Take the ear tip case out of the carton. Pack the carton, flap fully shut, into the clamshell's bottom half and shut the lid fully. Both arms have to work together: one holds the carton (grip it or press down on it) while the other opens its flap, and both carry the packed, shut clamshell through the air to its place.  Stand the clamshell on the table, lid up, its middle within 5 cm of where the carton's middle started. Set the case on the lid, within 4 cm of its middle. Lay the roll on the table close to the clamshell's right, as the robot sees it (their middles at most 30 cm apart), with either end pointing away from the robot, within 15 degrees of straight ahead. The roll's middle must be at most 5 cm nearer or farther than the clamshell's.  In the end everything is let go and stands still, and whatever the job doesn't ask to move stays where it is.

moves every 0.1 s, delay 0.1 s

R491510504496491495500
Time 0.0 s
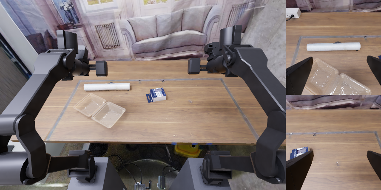C546 R569589377501565576600500498086 L439589377499565576600500501086

R482520509492483489500
R472531514488472483500
R465536516486466481500
R463540518486463481500
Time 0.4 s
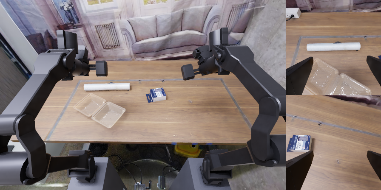C546 R561598382493575566595486527086 L439589377499565576600500501086

R462540518487462482500
R463539518488461484500
R463539518488460486500
R463540517489460488500
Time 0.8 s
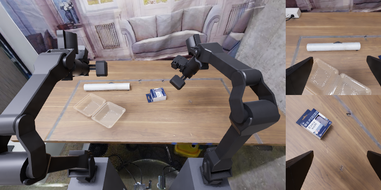C546 R545615389482589542562477575086 L439589377499566576600500501086

R463540517489460490500
R463539517490460492500
R463539517490460494500
R468533515492467496500
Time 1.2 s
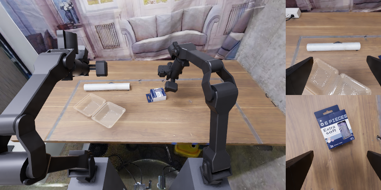C546 R528633397476596511502489599086 L439589377499566576600500501086

R474526512494474498500
R487513507497486499500
R496503503499496500500
hold
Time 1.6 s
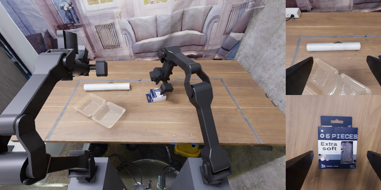C546 R522641400476597499478495597086 L439589377499566576600500501086

hold
hold
hold
R496509497
R491518494
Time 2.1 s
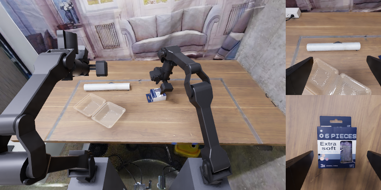C546 R522641399476597499479495598086 L439589377499566576600500501086

R489526495
R490527499
R495522501
R496517500
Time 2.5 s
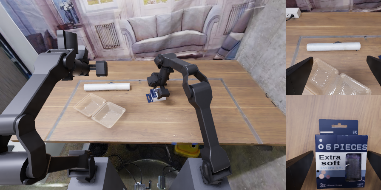C546 R518652398476597499479495598086 L439589377499566576600500501086

R498508500500500500460
R499503500500500500460
R500501500500500500460
R500500500500500500460
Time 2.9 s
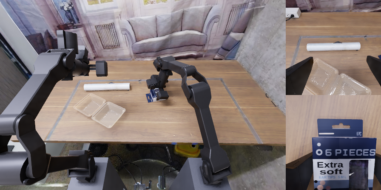C546 R517654398476597499479495598072 L439589377499566575600500501086

R500500500500500500460
R500500500500500500460
R501489497 L514510497502504500500
R503477495 L529520493505508501500
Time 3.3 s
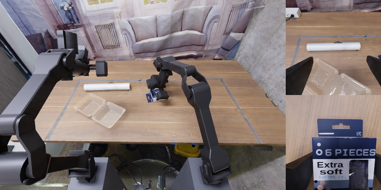C546 R517653398476597499479495598072 L441590377501565576600500499086

R503477494500504500490 L545533490507512501500
R502484495499507499490 L554539487509514500500
R501489496497516497490 L559542486509516498500
R500488496496523496490 L560541486510517498500
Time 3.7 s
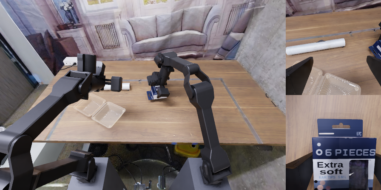C546 R518646396477597500486497599072 L458603373514558581598501483086

R500489495495533496490 L559541486510516497500
R501490494494540495490 L559542485509515496500
R501491494495551494490 L557539488508514495500
R501492494496559494490 L554536491507512495500
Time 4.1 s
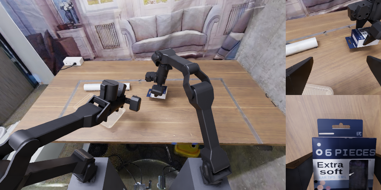C546 R519642394486599502534503594072 L482620367534546582592500461086

R500493494499559495490 L547531499505508497500
R501494495500555496490 L541526506503505498500
R501496495502549497490 L536521512
R500495495503545497490 L533520515
